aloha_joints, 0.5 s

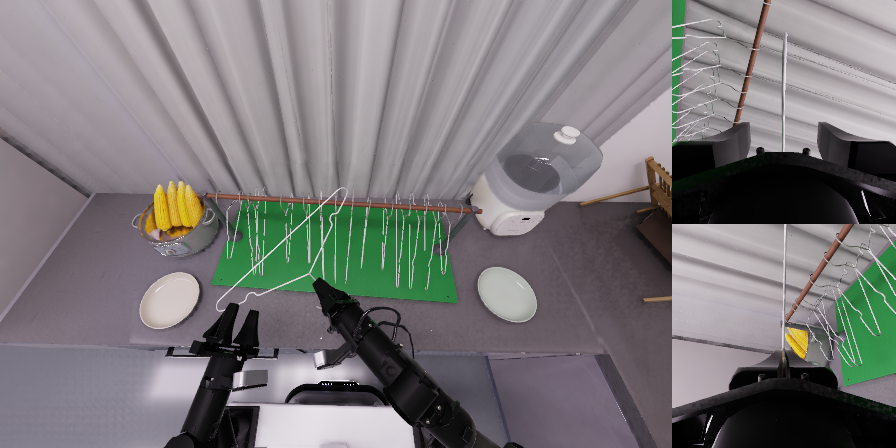R joints 53 81 -97 -21 35 -84, 291 23 408, 75 64 -19, 2 -32 -95, 2. L joints -61 47 -50 85 49 -10, 249 188 356, 98 -20 7, 0 33 94, 60. Camera 150 -9 865, 53 0 -85, 0 -100 0
[-1.064, 0.823, -0.873, 1.490, 0.863, -0.168, 0.70, 0.931, 1.414, -1.696, -0.361, 0.619, -1.471, 0.03]

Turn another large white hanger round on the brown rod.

[-1.122, 0.824, -0.867, 1.507, 0.887, -0.181, 0.70, 0.910, 1.408, -1.684, -0.293, 0.601, -0.773, 0.00]
